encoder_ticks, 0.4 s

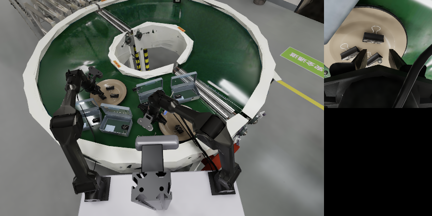R joints 47 117 -96 6 63 -101, 305 37 76, 7 22 -97, -57 -79 -22, 20. L joints 7 121 -108 -5 60 43, 513 349 95, 38 -3 -92, 52 83 19, 38. Camera -128 -18 877, 54 -2 -84, -6 -100 -2
2582,3378,951,2114,2764,898,20,2123,3425,818,1993,2735,2534,38

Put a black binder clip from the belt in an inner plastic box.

2572,3399,971,2148,2752,822,0,2123,3425,818,1993,2735,2534,38
